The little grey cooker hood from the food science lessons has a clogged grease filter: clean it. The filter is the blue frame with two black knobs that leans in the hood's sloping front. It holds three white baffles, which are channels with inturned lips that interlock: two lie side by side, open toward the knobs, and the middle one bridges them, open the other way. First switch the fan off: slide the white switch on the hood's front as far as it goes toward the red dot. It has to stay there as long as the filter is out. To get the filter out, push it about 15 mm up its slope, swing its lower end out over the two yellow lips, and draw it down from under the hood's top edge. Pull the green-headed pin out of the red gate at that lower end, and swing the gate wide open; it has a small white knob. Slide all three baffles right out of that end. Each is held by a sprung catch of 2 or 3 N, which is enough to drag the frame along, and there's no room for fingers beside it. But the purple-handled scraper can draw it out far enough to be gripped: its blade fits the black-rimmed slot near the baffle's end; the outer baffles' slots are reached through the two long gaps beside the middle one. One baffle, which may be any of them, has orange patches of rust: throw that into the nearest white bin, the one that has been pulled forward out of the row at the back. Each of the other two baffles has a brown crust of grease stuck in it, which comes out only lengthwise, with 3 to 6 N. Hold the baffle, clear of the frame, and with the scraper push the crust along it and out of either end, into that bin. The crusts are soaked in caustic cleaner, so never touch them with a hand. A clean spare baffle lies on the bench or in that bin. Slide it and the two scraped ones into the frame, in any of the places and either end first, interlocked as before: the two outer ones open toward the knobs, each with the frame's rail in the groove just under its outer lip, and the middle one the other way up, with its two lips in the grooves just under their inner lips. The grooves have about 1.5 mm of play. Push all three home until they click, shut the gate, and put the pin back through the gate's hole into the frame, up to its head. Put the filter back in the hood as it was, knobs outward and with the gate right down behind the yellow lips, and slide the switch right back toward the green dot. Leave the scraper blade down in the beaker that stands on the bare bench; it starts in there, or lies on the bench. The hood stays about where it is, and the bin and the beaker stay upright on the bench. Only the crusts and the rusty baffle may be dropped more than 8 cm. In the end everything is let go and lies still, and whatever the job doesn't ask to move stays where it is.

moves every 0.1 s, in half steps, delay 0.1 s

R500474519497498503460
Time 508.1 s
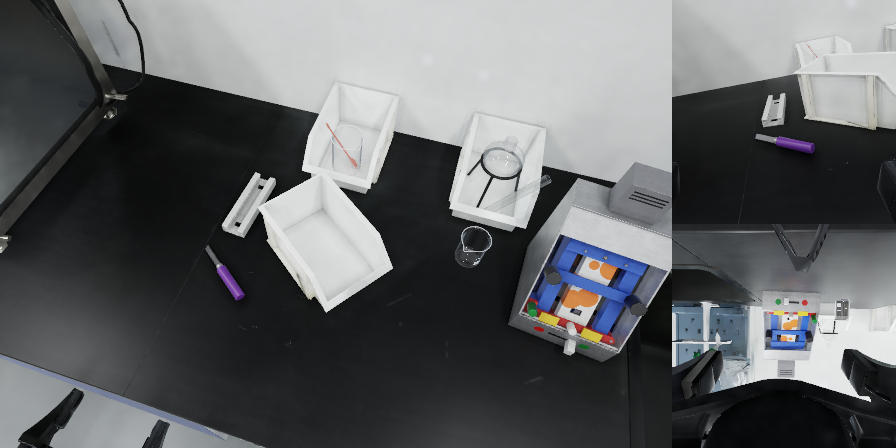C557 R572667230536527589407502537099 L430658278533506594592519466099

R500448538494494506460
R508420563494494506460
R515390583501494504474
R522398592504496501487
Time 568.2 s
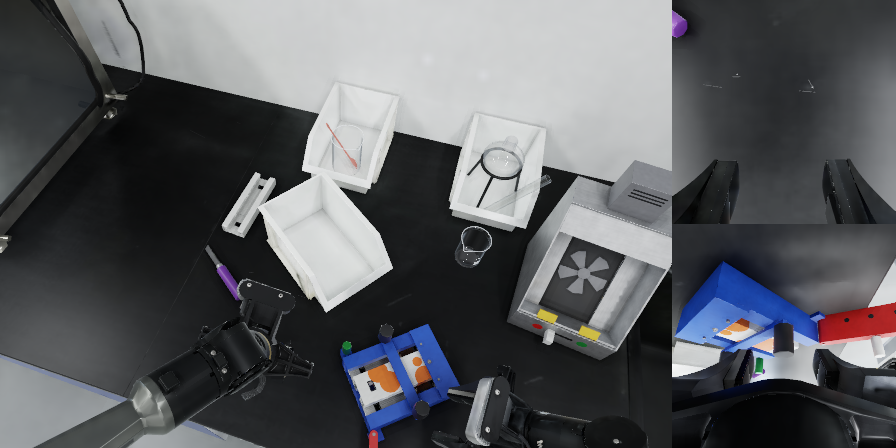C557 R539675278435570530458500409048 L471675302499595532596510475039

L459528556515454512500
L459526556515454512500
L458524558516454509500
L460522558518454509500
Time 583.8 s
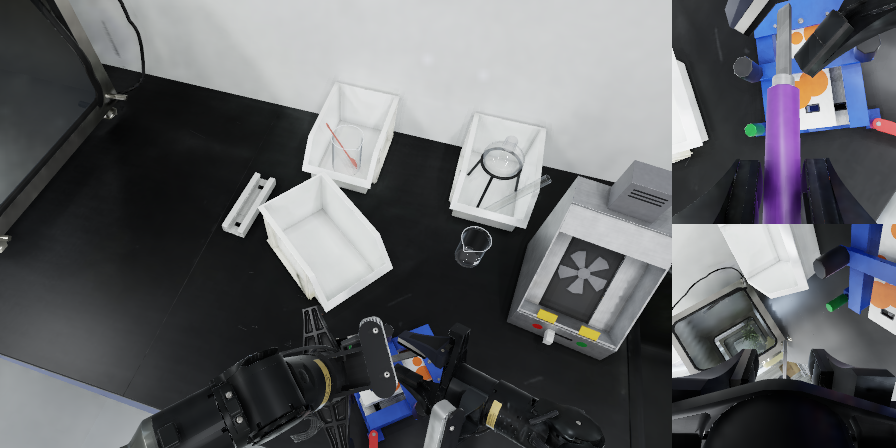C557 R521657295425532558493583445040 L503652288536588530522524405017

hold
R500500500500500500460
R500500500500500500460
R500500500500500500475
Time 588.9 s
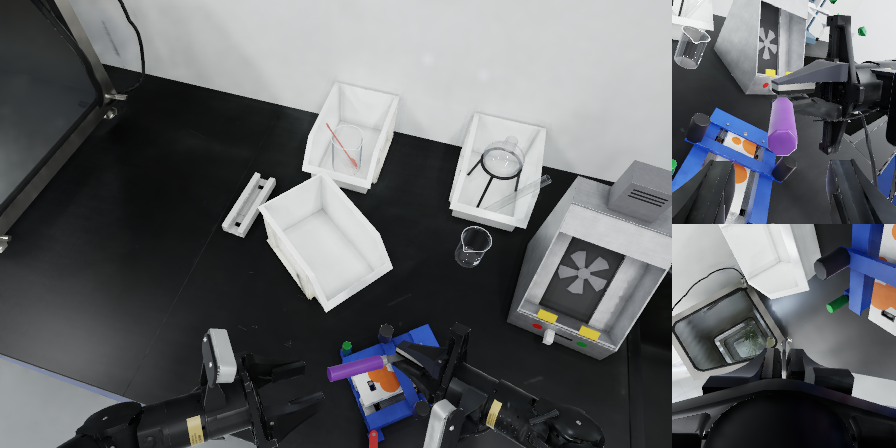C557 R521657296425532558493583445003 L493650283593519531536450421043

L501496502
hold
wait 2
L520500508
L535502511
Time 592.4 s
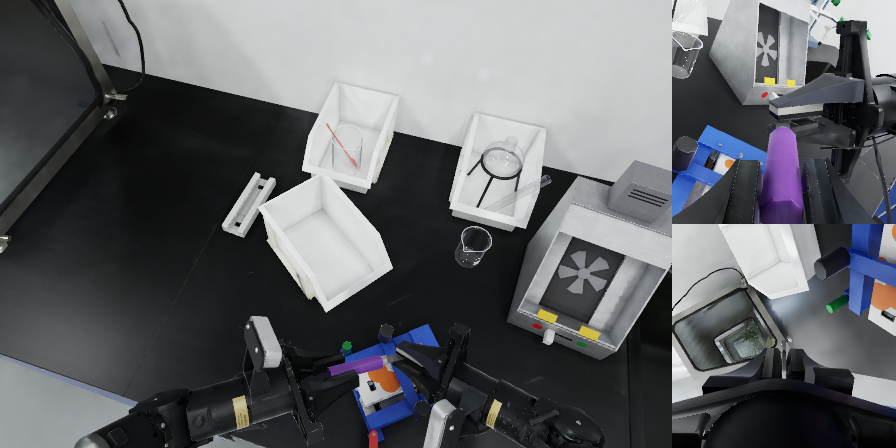C557 R521657296425532558493584445003 L505652288593519531536451421017

L500502500500500500483
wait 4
R500500500500500500528
R500500500500500500528
R500500500500500500520
hold
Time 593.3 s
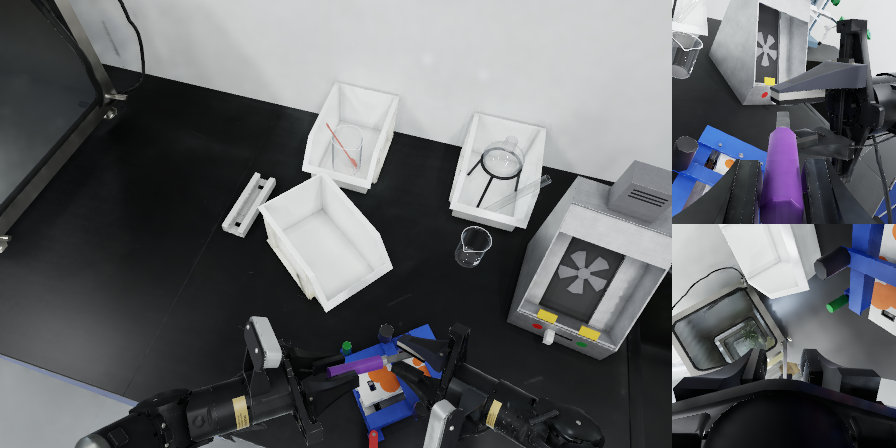C557 R521657296425532558493584445028 L505652288593519531536451421017

hold
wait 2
R524490484502504499500
R546482468
R555480463502506499500
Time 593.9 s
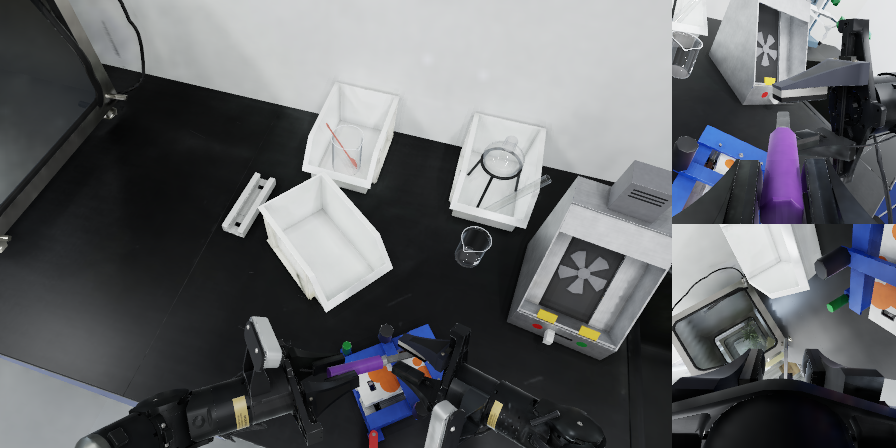C557 R523655294426531559493584446030 L505652288593519531536451421017

R554486473506518498518
R546494487509532497518
R546504497510542492510 L497496503509494509490
R552514506509550489500 L496494506519488519490
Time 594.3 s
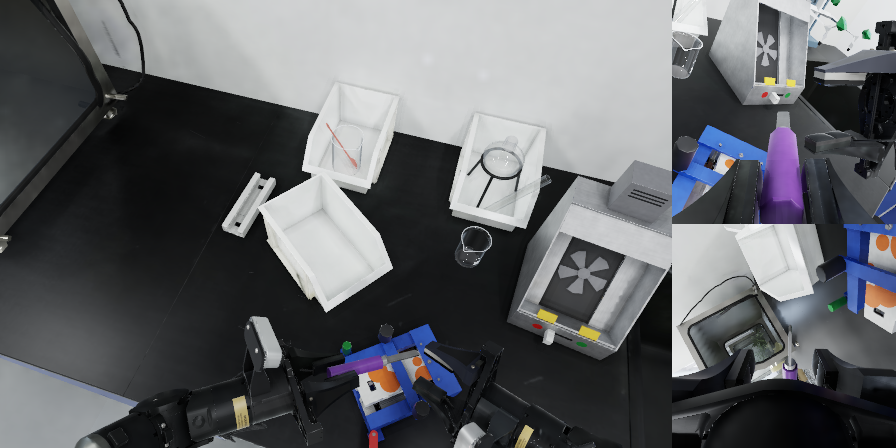C557 R529653290431529566489586450047 L505652288593519531537451421017

R555522507506552485500 L490492508527484529490
R554528505503550482500 L488486508528484533490
R551530502497548480500 L488484508527486537490
R551530500494546477500 L491484505526488540490
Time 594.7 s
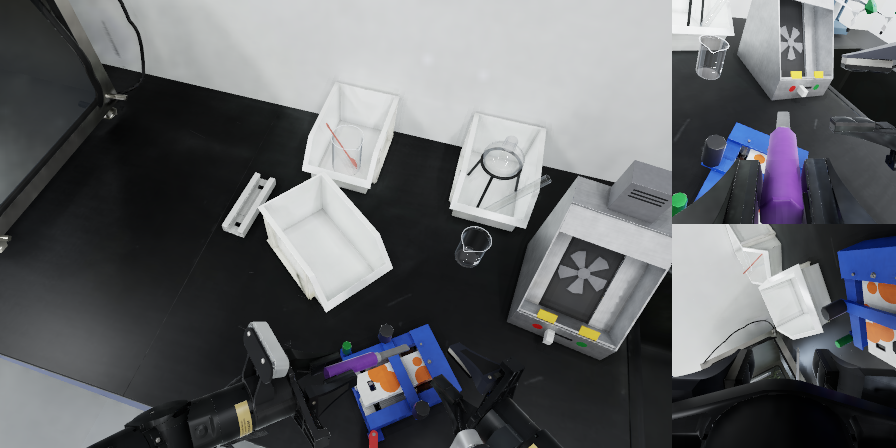C557 R537654291454530583482589458047 L503652288587528541549467419017

R547532495488544477500 L491486505523492543490
R546534493484542476500 L489488504517494545490
R543538490478538478500 L489490504511496545490
R538540487472534478500 L488492502509498547490
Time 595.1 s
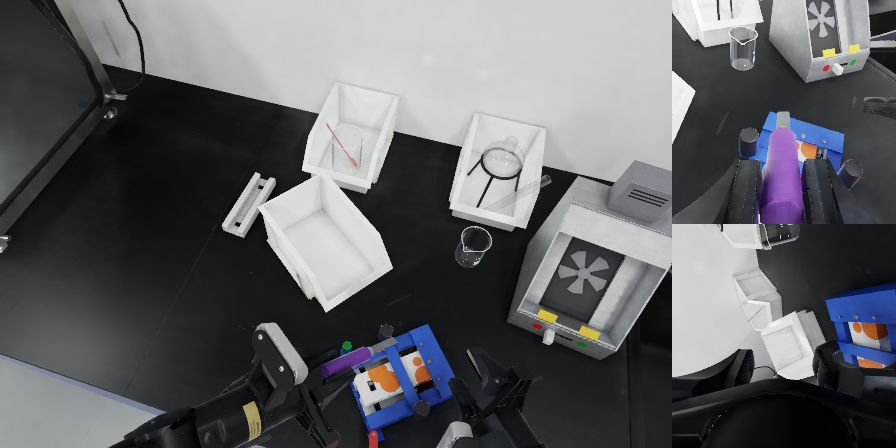C557 R545658291479539590480588458047 L502651289577543548558487420017

R530540484463528483500 L489494499504504551490
R524536484460524488500 L491498497498506551490
R519528487464520493500 L491506492493510549490
R511518490473508496500 L492510494495508535490
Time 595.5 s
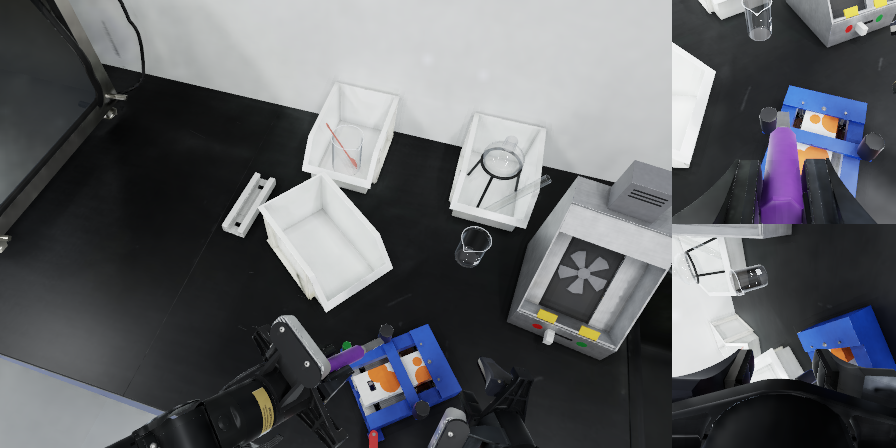C557 R550665288499558581474578444047 L500649289563562547559502419017

R507520489468504500500 L490510495492510534490
R502528487462498506500 L494510494489514535490
R496534482457496510500 L493512492484518541490
R496540480457494516500 L492514490480522540490
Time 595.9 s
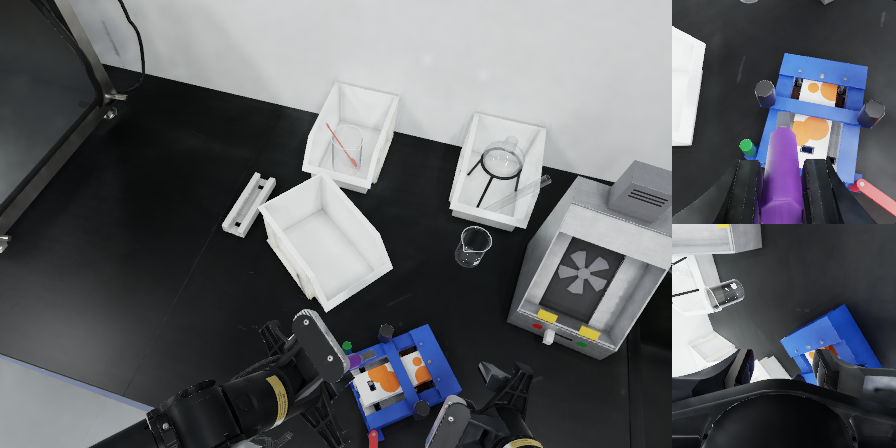C557 R549666286498570572466567434047 L501650288556573539553505416017

R495540478458492518500 L490516489477522539490
R491538478460490524500 L490516489474526536490
R488536477460488526500 L491516486473528534490
R483534474463486529500 L487512487481520525490
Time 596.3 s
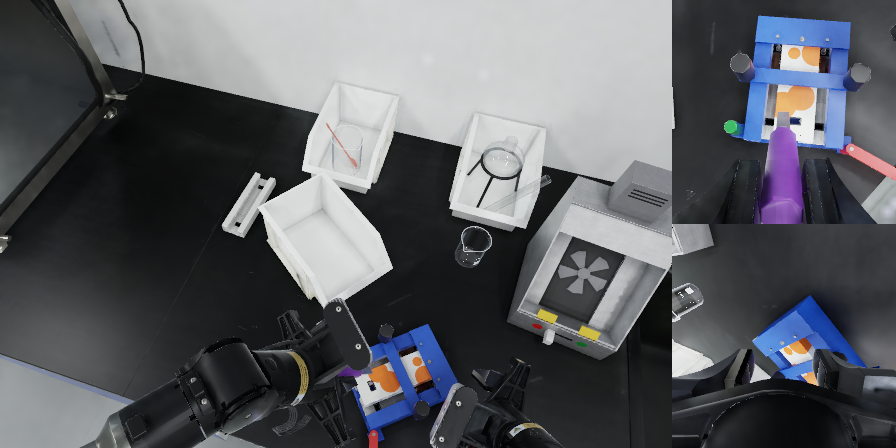C557 R547670284486581557458547422047 L502652287546586523542502409017

R478534472465484533500 L483508487489512516490
R475532468468482536500 L482502489495504510490
R472530467472482537500 L483500493498502507490
R477524470478484528500 L483498493498502507490
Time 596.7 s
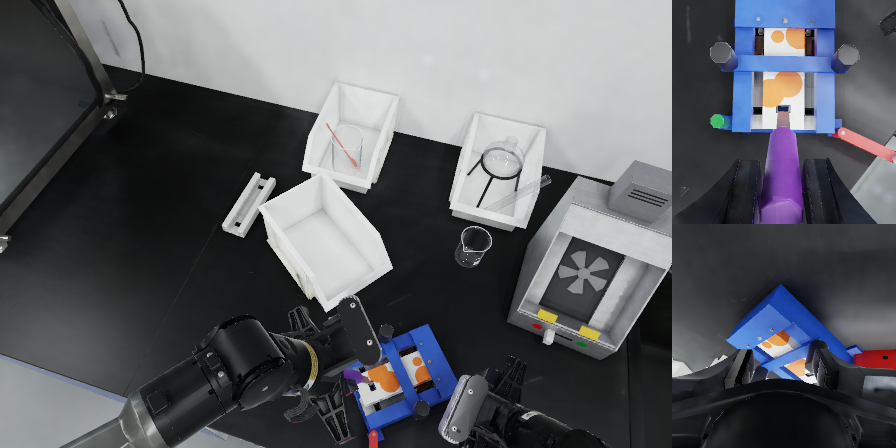C557 R544673282468584544454527415047 L503653287543589515536499407017

R475518470480484528500 L483500493498502507490
R475514470480482530500 L484498495498502507490
R473512469481482532500 L489498497
R471506470483482537500 L491496499
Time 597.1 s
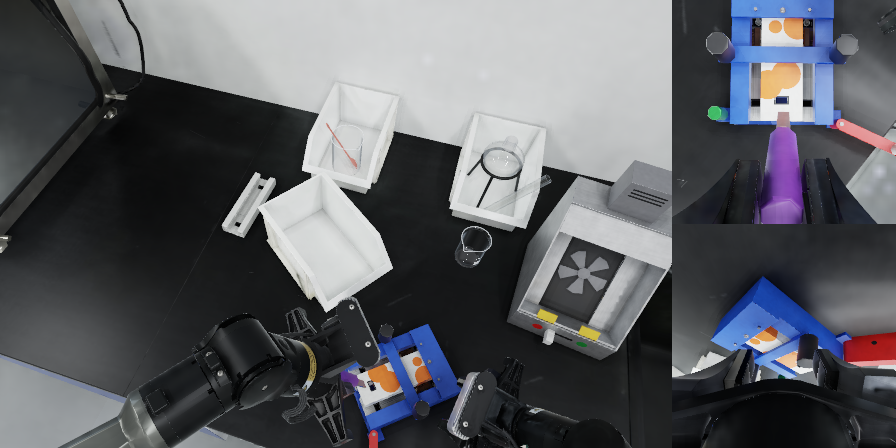C557 R542675282454580538453514413047 L501654286540591513535498406017

R467500471485480543500 L496496499
R470496472487482538500 L496496501
R474496473490482528500
R476496472491484518500
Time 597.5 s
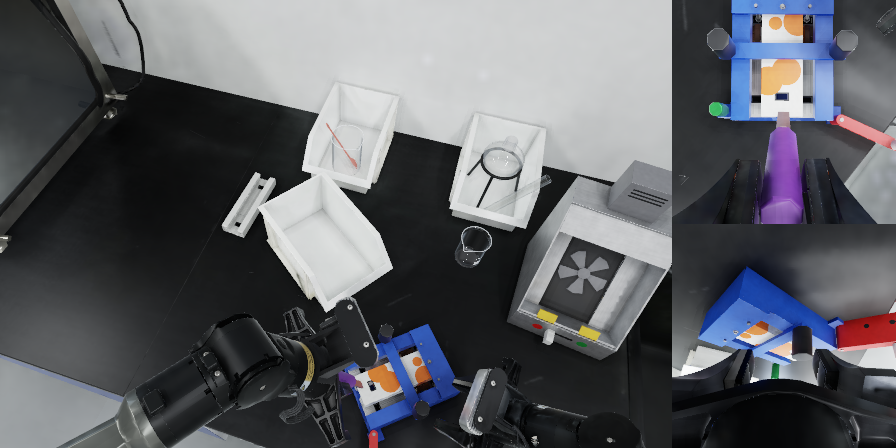C557 R541675282442573535453505412047 L500653286540591513535499406017

R478496472492484513500
R479498469492484513500
R479498469492484513500
R480498471493486511500
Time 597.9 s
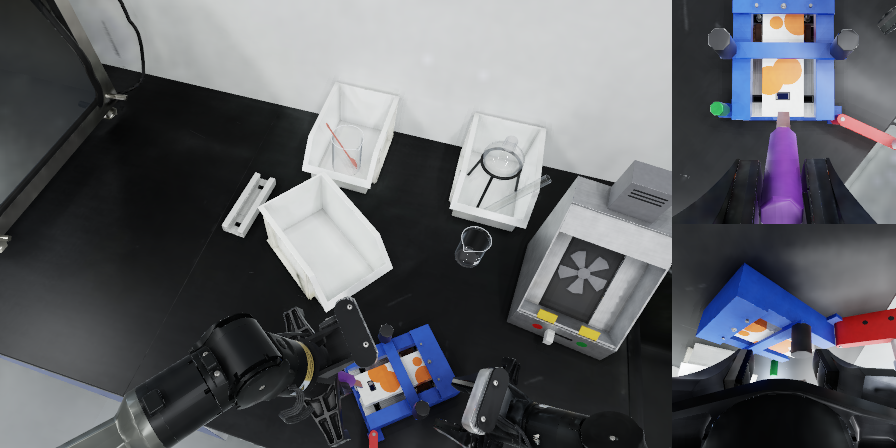C557 R540675281440573534454504411047 L500653286540591513535499406017

R482498477492490509500
R485498482494492506500
R491500486495496504500
R495500491
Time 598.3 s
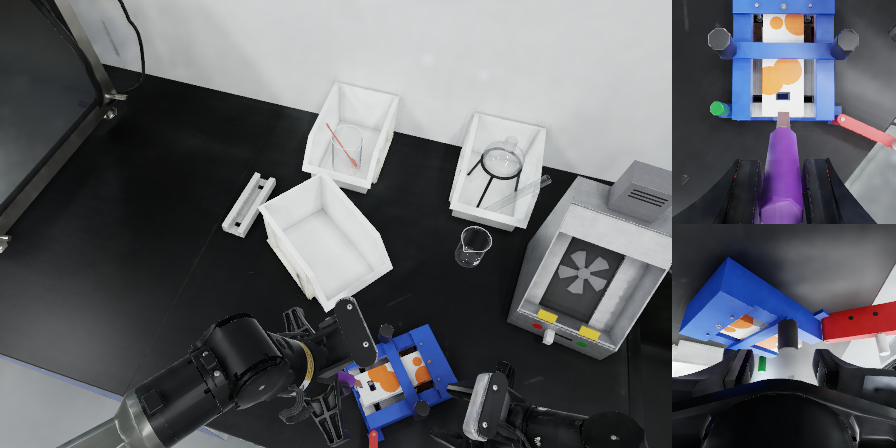C557 R538675279436571530458500409047 L500653286540591513535499406017

R499502496
R499502496
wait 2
R487516504
R476528510
R473534513
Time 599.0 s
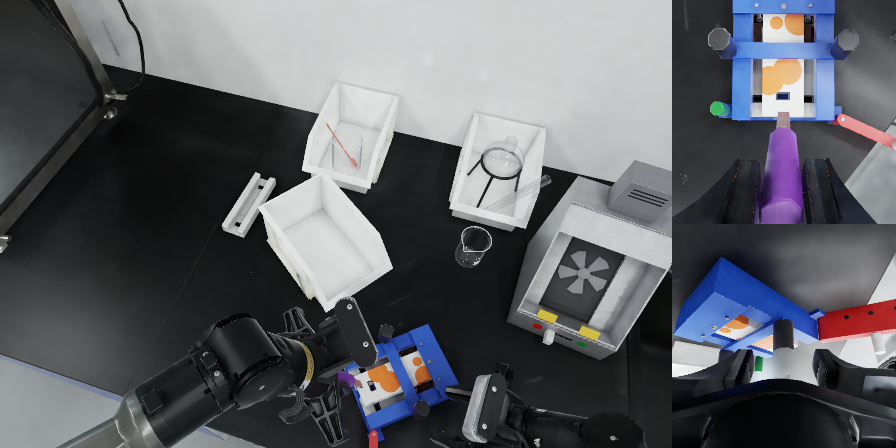C557 R537675278435571528459499409047 L500653286540591513535499406017

R476530516504502499500
R482524516506502498500
R485520518506502498500
R486518515
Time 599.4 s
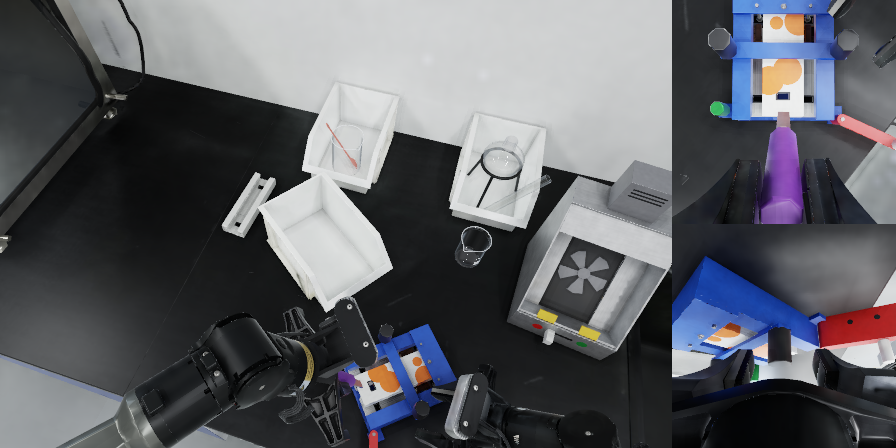C557 R533680280435571528458498409047 L500653286540591513535499406017

R487516513
R489516512
R489514512
R491514511
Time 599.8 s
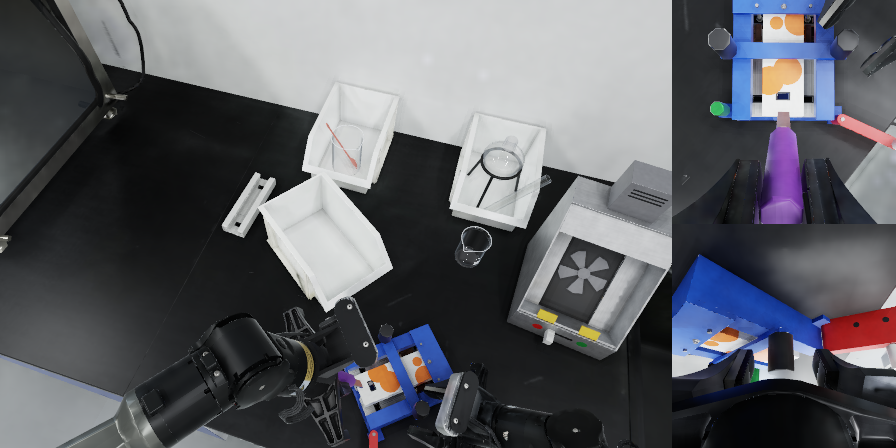C557 R531683281435570529458498409047 L500653286540591513535499406017

R494508508
R497506505
R499502504
R499502504
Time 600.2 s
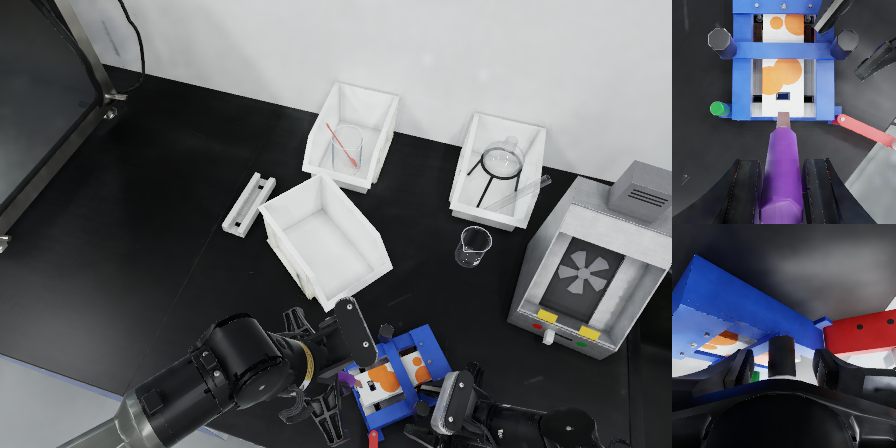C557 R530684281435570529458498409047 L500653286540591513535499406017

R499502504
R499502504
R499500504
hold
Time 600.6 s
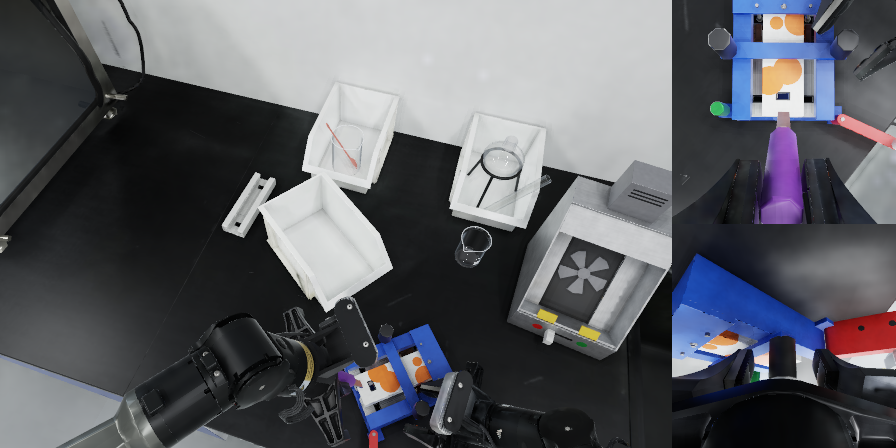C557 R530684282436571529458499409047 L500653286540591513535499406017

R501500502502498499460 L512512504499500503490
R501500502502498499460 L522522510498500507490
R501500502500500500466 L528530510499498509490
R500498500500500500479 L526534508497498509490
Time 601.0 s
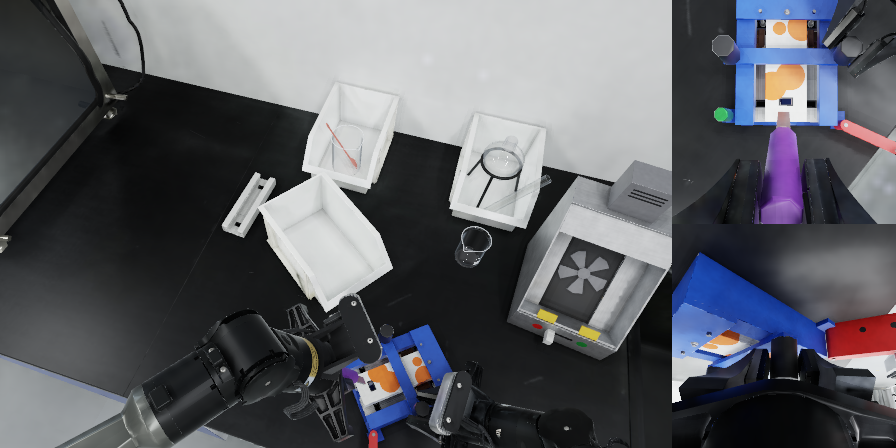C557 R530684282436571529458500409022 L503654288538591514535500406017

R500498500500500500479 L517526501496498508490
R501500502500500500479 L513522500
L509522497
R500502500 L509522497
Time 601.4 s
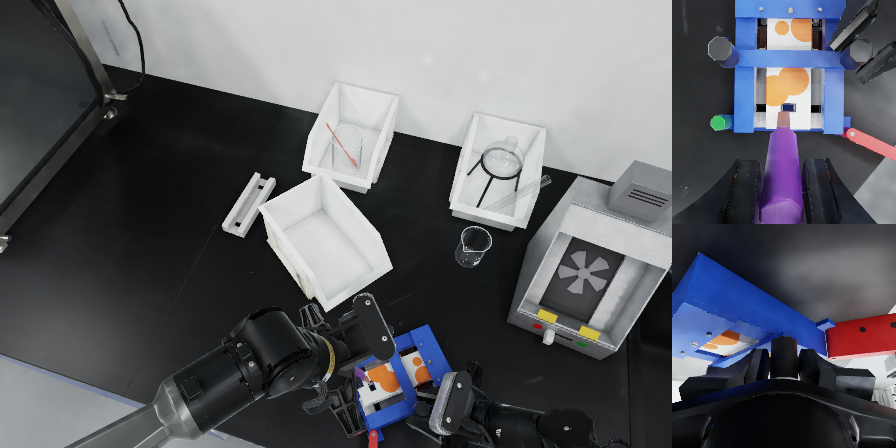C557 R530684282436571529458500409022 L505658288536593513536500407017

L510524499
L511526501
L510526499
L508522497
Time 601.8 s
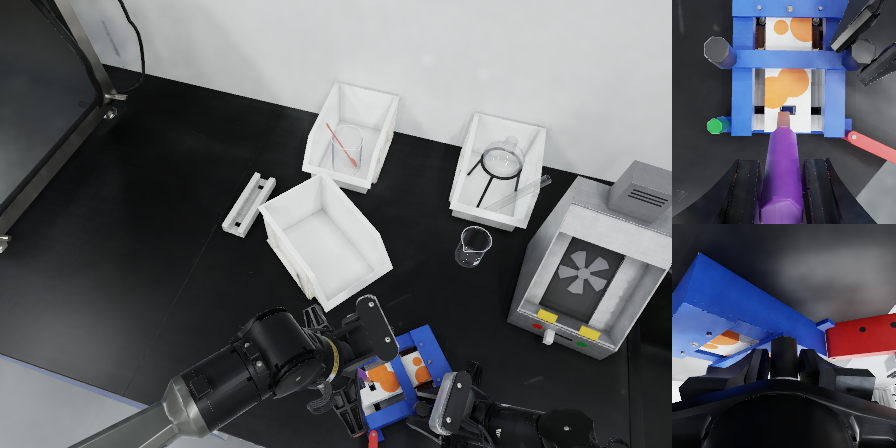C557 R530684282436571529458500409022 L505659289535593513535500407017

L505516496
L503512497
L503512497
L503512497
L503512497
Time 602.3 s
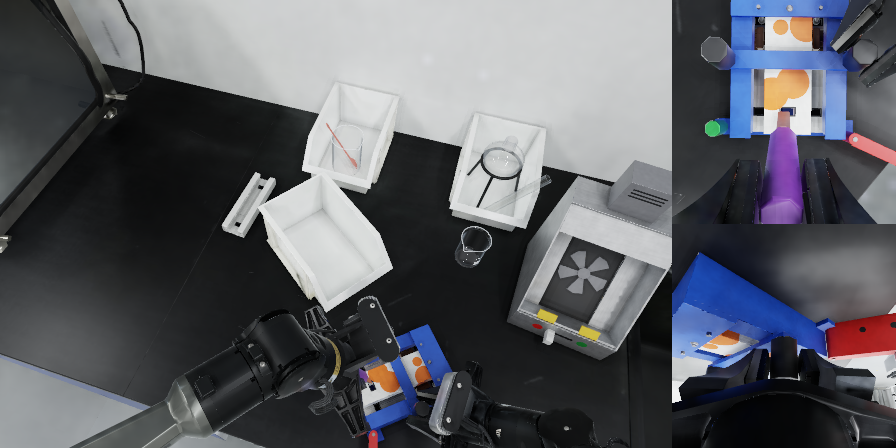C557 R530684282436571529458500409022 L506660289535593513535500407017

L503510497
L502506499
hold
hold
